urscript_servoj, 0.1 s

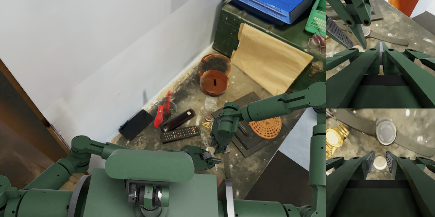R joints 13 80 128 96 102 -40 -37, 382 -247 16, 0 0 -100, -93 -36 0, 30. L joints 27 111 12 -74 -36 43 -43, 317 -253 20, 22 -69 -69, -95 -30 0, 0. Camera -123 -34 1145, 53 3 -85, 5 -100 0
servoj([0.2211, 1.4036, 2.2333, 1.6741, 1.7884, -0.6981, -0.6482]) # right
rq_move(166) # right
servoj([0.4789, 1.9369, 0.2158, -1.2927, -0.6282, 0.7421, -0.7430]) # left
rq_move(255) # left

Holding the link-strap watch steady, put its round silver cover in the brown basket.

servoj([0.2215, 1.4046, 2.2329, 1.6743, 1.7885, -0.6980, -0.6484]) # right
rq_move(187) # right
servoj([0.4763, 1.9405, 0.2169, -1.2891, -0.6372, 0.7491, -0.7419]) # left
